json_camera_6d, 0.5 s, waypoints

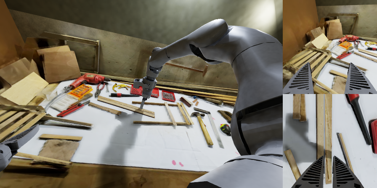R 4 87 840, -21 76 61, 20 -58 79, 27. L -424 124 372, -43 -17 89, 90 -9 42, 119. Base. Head -26 41. Camera 617, 21 -77 -61
{"right": {"position": [0.004, 0.087, 0.840], "rotation": [-0.957, -0.290, 0.030, 0.200, -0.578, 0.791], "gripper": 0.027}, "left": {"position": [-0.424, 0.124, 0.372], "rotation": [-0.005, -0.981, -0.192, 0.905, -0.086, 0.417], "gripper": 0.119}, "base": [0.000, 0.000, 0.000], "head": [-0.445, 0.719]}

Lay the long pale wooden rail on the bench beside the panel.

{"right": {"position": [0.006, 0.089, 0.843], "rotation": [-0.957, -0.289, 0.028, 0.199, -0.582, 0.789], "gripper": 0.028}, "left": {"position": [-0.424, 0.124, 0.372], "rotation": [-0.004, -0.982, -0.190, 0.904, -0.085, 0.418], "gripper": 0.119}, "base": [0.000, 0.000, 0.000], "head": [-0.445, 0.717]}
